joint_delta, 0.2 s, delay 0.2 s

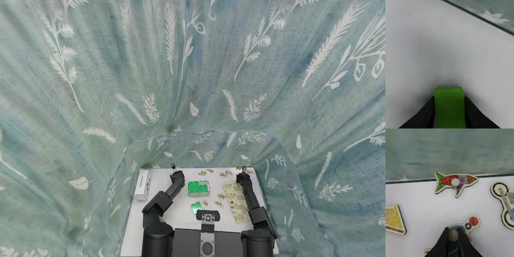R joints -19 26 21 -72 -32 -10 38, 536 -315 22, 71 0 -71, -1 -100 0, 9. L joints 30 -18 -44 77 34 64 -69, 483 211 20, 29 16 -94, 47 -88 0, 30. Camera -60 57 1300, 65 3 -76, 5 -100 0

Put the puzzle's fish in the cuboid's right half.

R500503498488500497510491 L518478461551478508428489
